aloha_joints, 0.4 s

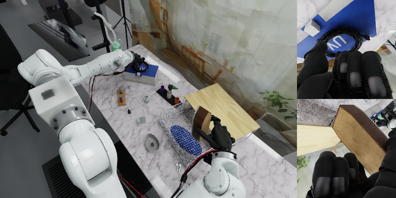R joints -103 -38 115 -99 7 -26 41, 424 -326 347, 0 96 -27, -100 1 0, 52, tips -11 -102 198, 13 -163 197, 11 -119 114, 15 -111 103, 21 -115 96. L joints 71 -56 -72 -91 74 22 -48, 547 346 145, 11 -13 -99, 78 63 1, 32, tips -30 135 201, -23 167 201, -11 118 119, -7 114 105, 2 117 92. Camera 42 -428 964, 37 47 -80, 79 -61 0
[1.247, -0.982, -1.256, -1.587, 1.290, 0.388, -0.841, 0.36, -0.030, 0.135, 0.201, -0.023, 0.167, 0.201, -0.011, 0.118, 0.119, -0.007, 0.114, 0.105, 0.002, 0.117, 0.092, -1.796, -0.671, 2.010, -1.722, 0.128, -0.462, 0.714, 0.56, -0.011, -0.102, 0.198, 0.013, -0.163, 0.197, 0.011, -0.119, 0.114, 0.015, -0.111, 0.103, 0.021, -0.115, 0.096]

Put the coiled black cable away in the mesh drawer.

[1.139, -1.113, -1.170, -1.510, 1.505, 0.673, -1.025, 0.40, -0.030, 0.135, 0.201, -0.023, 0.167, 0.201, -0.011, 0.118, 0.119, -0.007, 0.114, 0.105, 0.002, 0.117, 0.092, -1.796, -0.671, 2.010, -1.722, 0.128, -0.462, 0.714, 0.07, -0.011, -0.101, 0.198, 0.012, -0.163, 0.198, 0.011, -0.119, 0.114, 0.015, -0.111, 0.103, 0.021, -0.115, 0.096]
